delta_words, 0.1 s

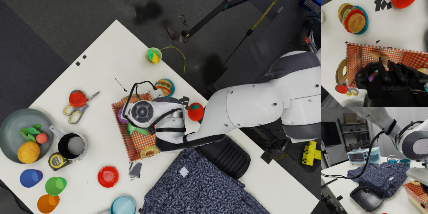R -53 1134 94, 0 100 0, 46 0 -89, 22. Camera 1215, 0 99 14, 100 0 0

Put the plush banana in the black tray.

R right 3 up 65 near 1 tipright 1 close 22
